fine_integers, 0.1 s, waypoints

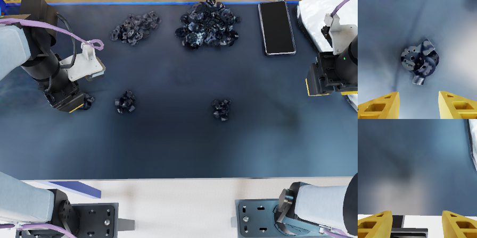R 232 -304 144, 0 -1 -100, 1 -100 1, 45. L 273 234 55, 0 0 -100, -83 -55 0, 32. Camera -12 -23 701, 33 2 -95, -2 -100 -3
23196,-30391,14380,31365,106,-41,4471,27347,23421,5528,-27677,14830,-19,3223

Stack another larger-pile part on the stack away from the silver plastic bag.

23178,-30380,14383,31379,-57,-57,4498,26583,25039,5328,-25853,17899,97,3120
